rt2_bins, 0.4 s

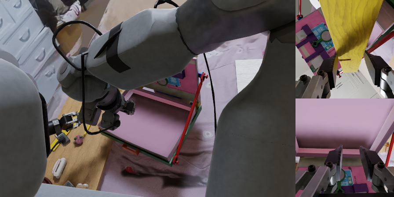R 413 77 301, 43 6 -90, 16 98 14, 28. L 446 253 230, 63 -70 -32, 15 52 -84, 37. Camera 1 -193 860, 61 29 -74, 19 -96 -22

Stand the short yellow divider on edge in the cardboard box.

0 117 151 136 132 133 132 183 108 98 136 102 129 124 255
